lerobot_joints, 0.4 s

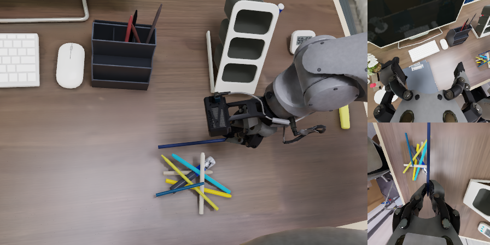R joints 30 -65 -56 -106 4 -21 25, 313 -84 128, -16 34 -93, 98 -5 -19, 6. L joints 101 -53 -145 -121 12 -32 -80, 357 450 368, 77 -29 -57, -37 -93 -3, 121. Camera 155 185 802, 27 -24 -93, -12 -97 22
{"right_j1.pos": 30.5, "right_j2.pos": -65.3, "right_j3.pos": -56.5, "right_j4.pos": -105.8, "right_j5.pos": 3.7, "right_j6.pos": -21.1, "right_j7.pos": 24.5, "right_grip.pos": 5, "left_j1.pos": 100.8, "left_j2.pos": -52.7, "left_j3.pos": -145.0, "left_j4.pos": -120.9, "left_j5.pos": 11.9, "left_j6.pos": -31.8, "left_j7.pos": -80.1, "left_grip.pos": 100}

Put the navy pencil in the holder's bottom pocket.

{"right_j1.pos": 32.8, "right_j2.pos": -60.6, "right_j3.pos": -55.9, "right_j4.pos": -110.4, "right_j5.pos": 16.3, "right_j6.pos": -9.0, "right_j7.pos": 29.5, "right_grip.pos": 0, "left_j1.pos": 100.8, "left_j2.pos": -52.7, "left_j3.pos": -145.0, "left_j4.pos": -120.9, "left_j5.pos": 11.9, "left_j6.pos": -31.8, "left_j7.pos": -80.1, "left_grip.pos": 100}
